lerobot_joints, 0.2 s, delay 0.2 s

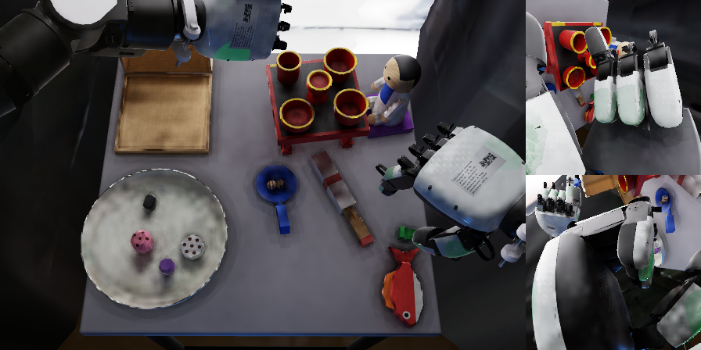R joints -58 -31 42 -5 54 -59, 364 -173 129, -20 69 -69, -76 -55 -33, 50, tips 36 107 76, 38 33 83, 11 74 12, 24 73 -4, 37 72 -19. L joints 3 -82 95 121 -45 13, 605 34 190, 29 0 -96, -1 -100 0, 45, tips 49 -109 61, 49 -38 65, 29 -76 1, 46 -71 -7, 57 -73 -27. Camera 149 0 702, 41 0 -91, 0 -100 0
{"right_j1.pos": -58.1, "right_j2.pos": -31.4, "right_j3.pos": 41.9, "right_j4.pos": -4.7, "right_j5.pos": 53.9, "right_j6.pos": -59.0, "right_grip.pos": 54, "right_thumb_x.pos": 35.8, "right_thumb_y.pos": 107.5, "right_thumb_z.pos": 75.5, "right_index_x.pos": 38.1, "right_index_y.pos": 32.6, "right_index_z.pos": 82.6, "right_middle_x.pos": 10.9, "right_middle_y.pos": 74.3, "right_middle_z.pos": 11.8, "right_ring_x.pos": 24.2, "right_ring_y.pos": 73.4, "right_ring_z.pos": -3.5, "right_little_x.pos": 37.1, "right_little_y.pos": 72.2, "right_little_z.pos": -19.0, "left_j1.pos": 2.8, "left_j2.pos": -82.5, "left_j3.pos": 95.4, "left_j4.pos": 121.4, "left_j5.pos": -44.8, "left_j6.pos": 13.3, "left_grip.pos": 47, "left_thumb_x.pos": 49.4, "left_thumb_y.pos": -108.7, "left_thumb_z.pos": 61.1, "left_index_x.pos": 49.4, "left_index_y.pos": -38.3, "left_index_z.pos": 65.4, "left_middle_x.pos": 28.9, "left_middle_y.pos": -76.2, "left_middle_z.pos": 1.4, "left_ring_x.pos": 46.3, "left_ring_y.pos": -71.4, "left_ring_z.pos": -7.1, "left_little_x.pos": 57.1, "left_little_y.pos": -72.7, "left_little_z.pos": -27.4}

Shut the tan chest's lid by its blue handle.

{"right_j1.pos": -58.1, "right_j2.pos": -31.4, "right_j3.pos": 41.9, "right_j4.pos": -4.7, "right_j5.pos": 53.9, "right_j6.pos": -59.0, "right_grip.pos": 60, "right_thumb_x.pos": 36.1, "right_thumb_y.pos": 106.6, "right_thumb_z.pos": 75.3, "right_index_x.pos": 38.1, "right_index_y.pos": 33.1, "right_index_z.pos": 82.5, "right_middle_x.pos": 10.9, "right_middle_y.pos": 74.3, "right_middle_z.pos": 11.8, "right_ring_x.pos": 24.2, "right_ring_y.pos": 73.4, "right_ring_z.pos": -3.5, "right_little_x.pos": 37.2, "right_little_y.pos": 72.2, "right_little_z.pos": -18.9, "left_j1.pos": 4.3, "left_j2.pos": -78.2, "left_j3.pos": 101.8, "left_j4.pos": 113.9, "left_j5.pos": -50.1, "left_j6.pos": 27.6, "left_grip.pos": 39, "left_thumb_x.pos": 49.5, "left_thumb_y.pos": -107.1, "left_thumb_z.pos": 60.9, "left_index_x.pos": 49.5, "left_index_y.pos": -40.1, "left_index_z.pos": 65.1, "left_middle_x.pos": 28.9, "left_middle_y.pos": -76.2, "left_middle_z.pos": 1.4, "left_ring_x.pos": 46.3, "left_ring_y.pos": -71.4, "left_ring_z.pos": -7.1, "left_little_x.pos": 57.0, "left_little_y.pos": -72.7, "left_little_z.pos": -27.5}
